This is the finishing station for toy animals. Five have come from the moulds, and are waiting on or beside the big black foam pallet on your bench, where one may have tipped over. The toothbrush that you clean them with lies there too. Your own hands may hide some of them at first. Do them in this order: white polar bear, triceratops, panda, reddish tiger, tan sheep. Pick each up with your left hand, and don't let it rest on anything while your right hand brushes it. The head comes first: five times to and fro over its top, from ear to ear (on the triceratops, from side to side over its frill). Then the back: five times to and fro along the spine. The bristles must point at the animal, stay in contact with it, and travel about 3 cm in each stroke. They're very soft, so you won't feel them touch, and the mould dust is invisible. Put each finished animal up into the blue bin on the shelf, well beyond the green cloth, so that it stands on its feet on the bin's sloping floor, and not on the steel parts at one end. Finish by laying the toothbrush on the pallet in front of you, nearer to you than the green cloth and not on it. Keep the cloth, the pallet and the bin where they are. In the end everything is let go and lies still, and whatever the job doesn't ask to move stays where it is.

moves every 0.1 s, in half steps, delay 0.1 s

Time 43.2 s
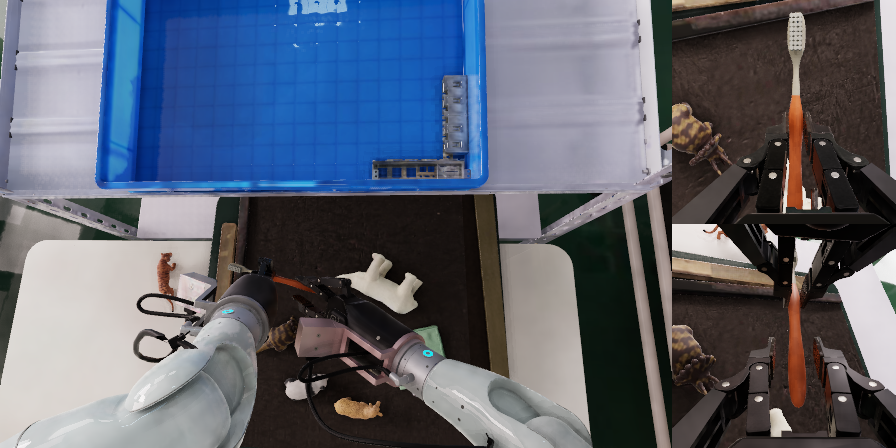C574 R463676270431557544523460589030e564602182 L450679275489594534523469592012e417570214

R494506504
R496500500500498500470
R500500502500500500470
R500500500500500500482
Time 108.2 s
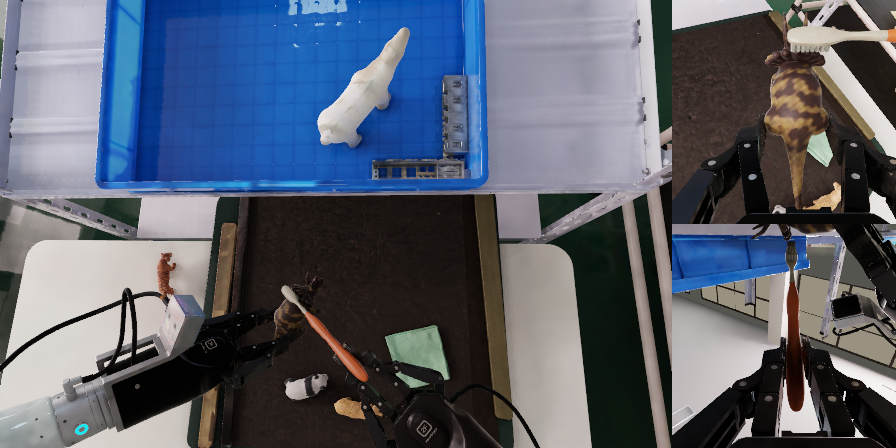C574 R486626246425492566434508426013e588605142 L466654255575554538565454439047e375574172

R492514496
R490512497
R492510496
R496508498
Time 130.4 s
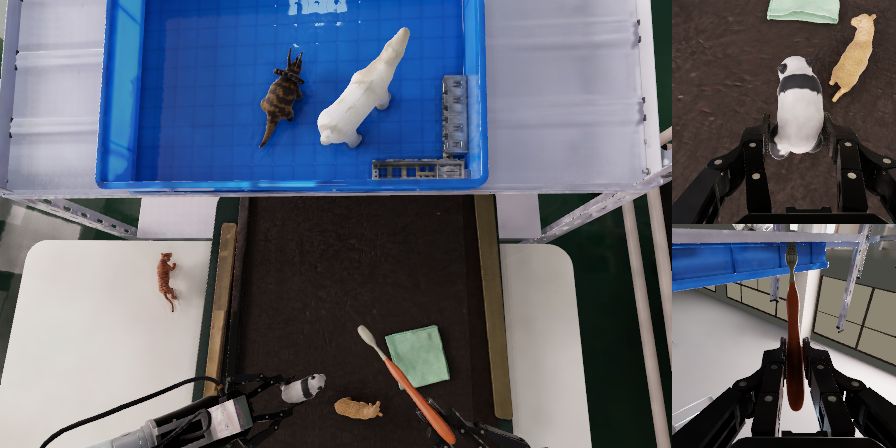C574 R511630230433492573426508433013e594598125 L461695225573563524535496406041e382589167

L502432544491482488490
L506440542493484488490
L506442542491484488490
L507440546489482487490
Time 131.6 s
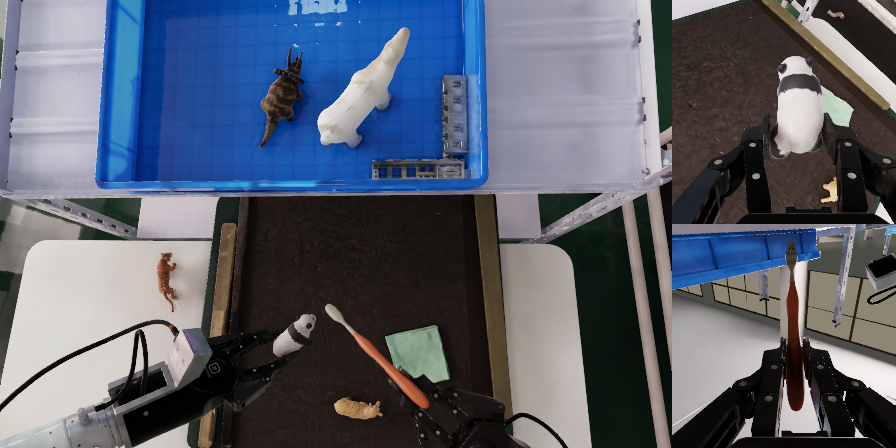C574 R501623240427491568432500427013e595598136 L464663248576552538561463429041e375576169

R471496522498494502490 L505466524498492494490
R471508518 L505468522496492494490
R473508516 L505470522496492494490
R477508513498498500490 L503472518498494494490
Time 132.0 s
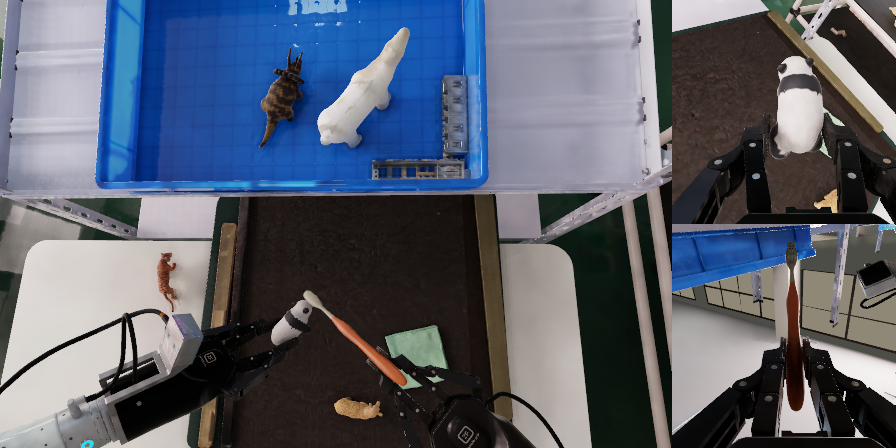C574 R496622245425491565434499425013e594600142 L464658253576551541563458435041e374574169

R483508511 L503476514498496494490
R489506511498498500490 L503480512
R488508509 L505482510500496496490
R488506509 L507482510
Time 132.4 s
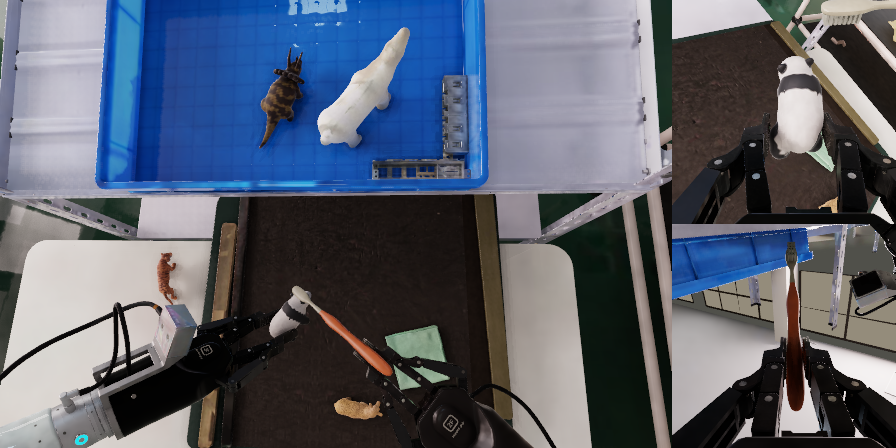C574 R492623247424491565435497424013e592601145 L464654255576549543564455438041e374573170

R486506507500498500490 L504484508498496496490e496488504
R488506507 L502484508
R494502504 L501486510
L502488508
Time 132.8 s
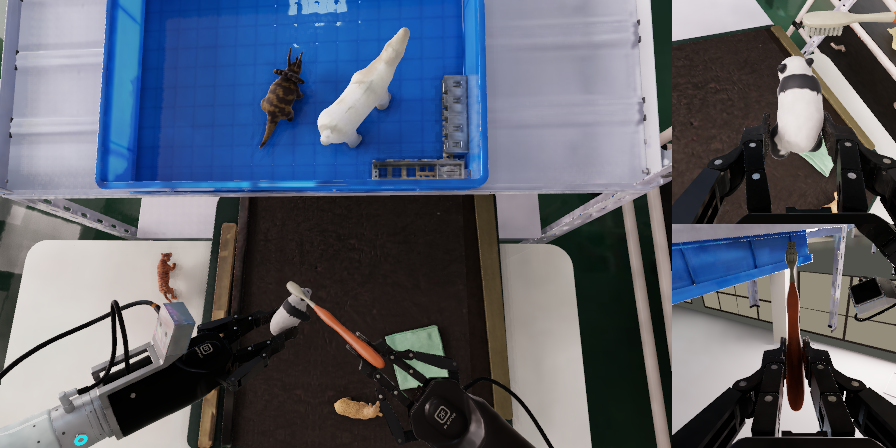C574 R490624249424491564436497423013e591602147 L465653256576549544565453440041e373572170

L502494502
L504494502
L504494502
L502494502
L502494500
L502496500
hold
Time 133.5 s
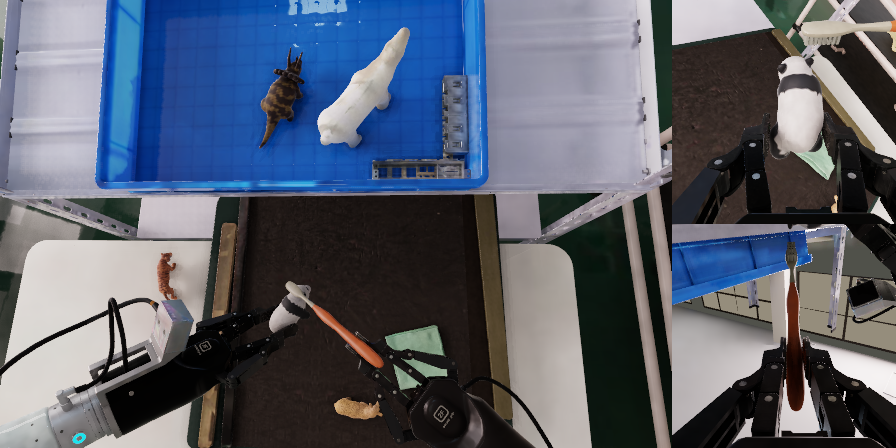C574 R490624249424491564436497423013e590602147 L465652257576548544565453440041e373572171

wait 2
R500508498498500502490
R500516498
R502524500498500502490
R502528500496502502490
R508518494
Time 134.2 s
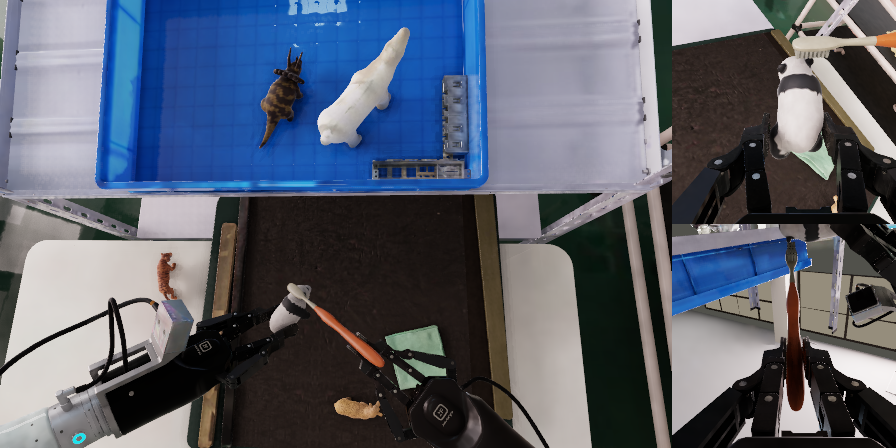C574 R490627249424491564436496423013e589603147 L465652257576548544565453440041e373572171

R513504487
R502508502
R483514517
R471518520
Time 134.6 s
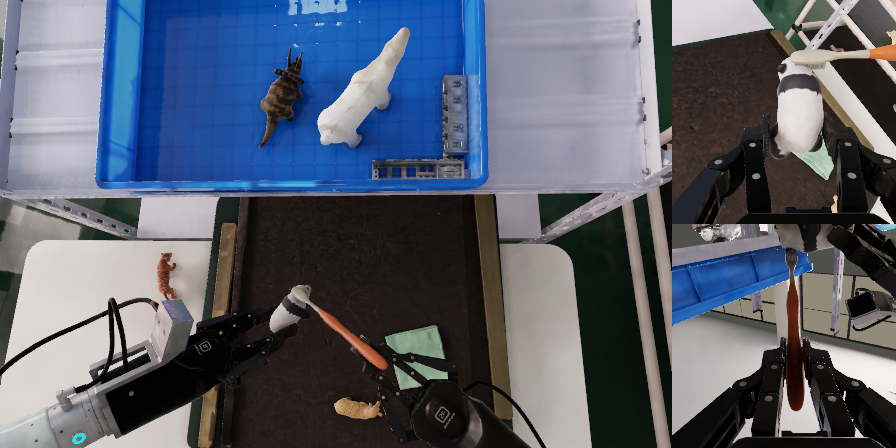C574 R490630248424492565436494424013e587605147 L465652257576548544565453440041e373572171

R469520518
R496504504
R519486487
R533482482
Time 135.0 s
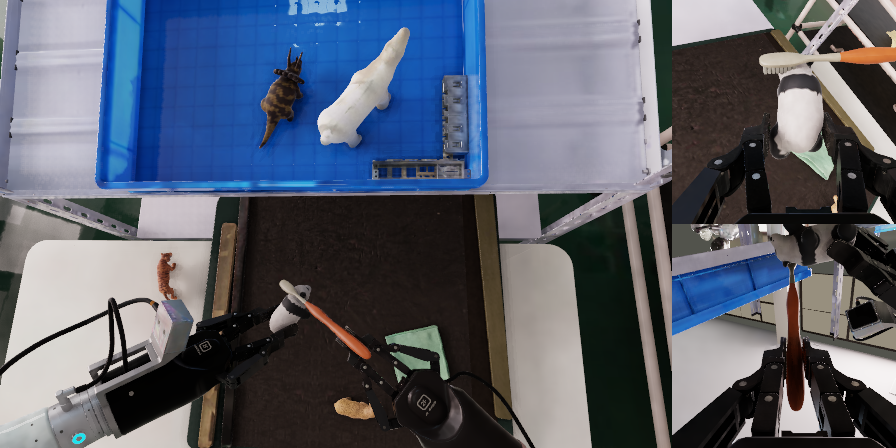C574 R486632251424491565436494424013e583607150 L465652257576548544565453440041e373572170

R535484484
R510498499
R485512515
R471518520
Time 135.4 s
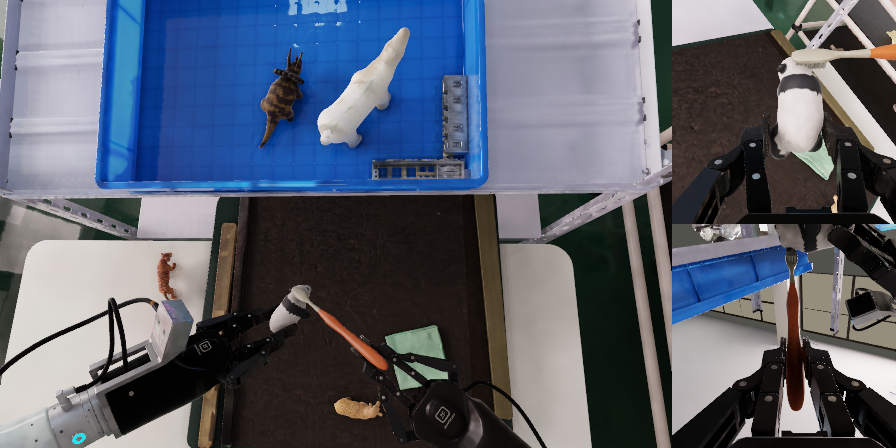C574 R491630248424492565436494424013e587605147 L465652257576548544565453440041e373572170

R469522520
R494504504
R519486487
R533482482
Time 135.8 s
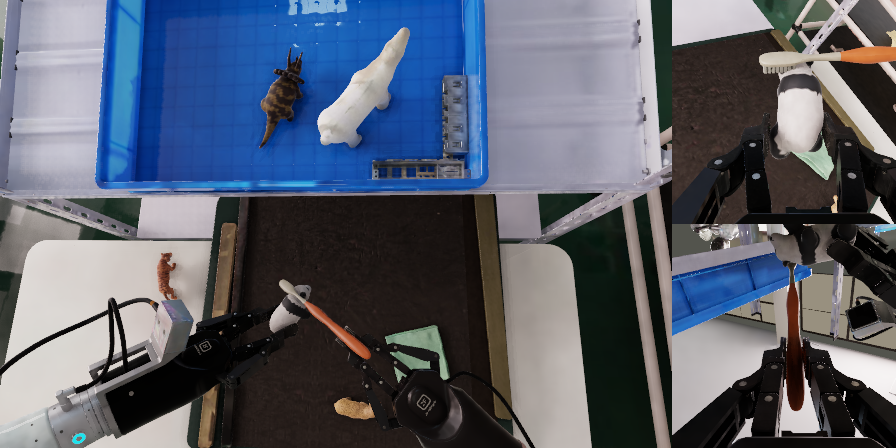C574 R487632250424491564436494423013e584607149 L465652257576548544565453440041e373572170

R535484484
R510498499
R485512515
R471516520
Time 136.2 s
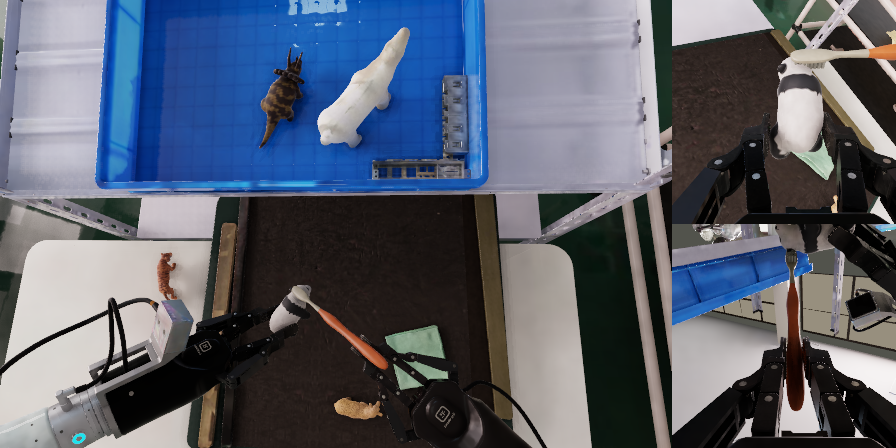C574 R491630249424492565436494424013e587605147 L465652257576548544565453440041e373572170

R469520518
R494504502
R517486487
R533484482
